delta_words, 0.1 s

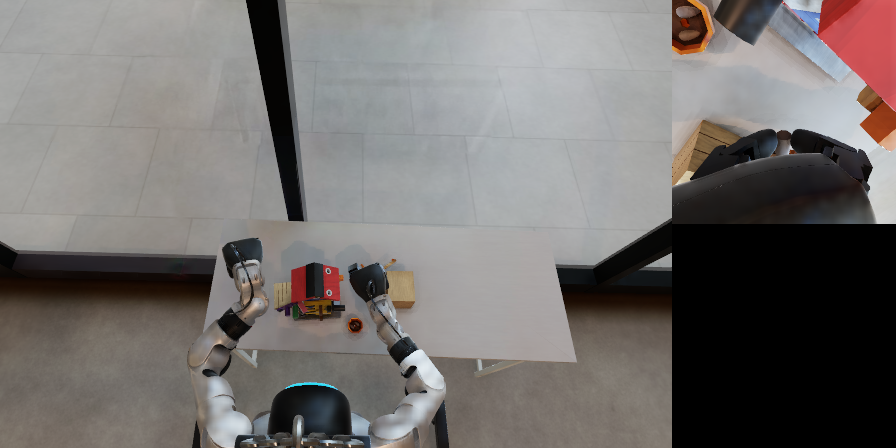R 95 1046 357, 5 95 32, -65 -21 73, 13, tips -19 79 126, -19 97 121, -51 43 53. L -181 912 343, 4 100 -2, -6 2 100, 29, tips 20 63 126, 16 95 125, 47 33 51. Camera 1110, 1 89 45, 100 -2 0

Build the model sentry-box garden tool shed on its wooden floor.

R left 5 up 17 near 10 tipaway 4 ccw 4 tipleft 3 close 13i500500500m500500500 L right 0 tipaway 0 close 3i500501500
